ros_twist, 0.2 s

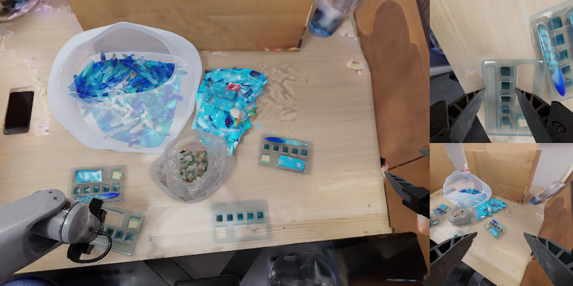R 251 -394 330, 74 31 -59, 40 -92 2, 82. L 238 253 24, 1 4 -100, 93 -36 -1, 54. Camera 94 -31 848, 41 -4 -91, -10 -99 0

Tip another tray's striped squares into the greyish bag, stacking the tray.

right_twist: {linear: {x: 0.000, y: 0.000, z: 0.000}, angular: {x: 0.00, y: 0.00, z: 0.00}}
right_gripper: {position: 0.082}
left_twist: {linear: {x: -0.001, y: 0.000, z: 0.027}, angular: {x: 0.00, y: 0.00, z: 0.00}}
left_gripper: {position: 0.049}
